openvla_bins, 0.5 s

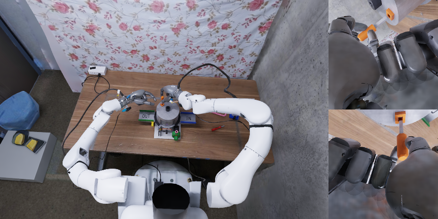R -15 -67 1196, -29 50 82, 4 86 -51, 15, tips -54 -151 227, -54 -174 228, -21 -142 134, -1 -145 130, 17 -145 120. L -64 -45 1179, 82 55 13, 29 -60 74, 28, tips -77 148 215, -76 186 216, -35 150 115, -15 151 116, 7 157 113. Camera 1264, 2 -51 -86

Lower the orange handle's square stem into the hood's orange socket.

128 130 132 128 128 128 0 128 128 128 128 128 128 128 128 128 128 128 128 128 128 128 128 128 128 128 128 128 80 128 128 128 128 128 128 128 128 128 128 128 128 128 128 128
